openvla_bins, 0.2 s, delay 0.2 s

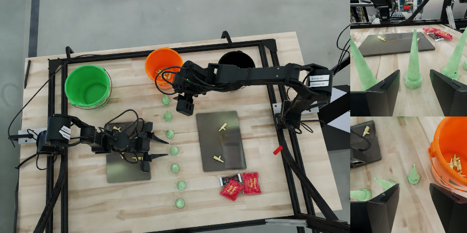R 8 -87 962, -60 13 79, 19 -93 31, 39. L -37 125 987, 97 12 22, -6 97 -25, 39. Camera 1035, -1 -25 -97

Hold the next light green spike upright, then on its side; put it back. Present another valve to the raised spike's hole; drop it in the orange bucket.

128 134 130 128 119 125 127 121 127 127 147 114 139 97
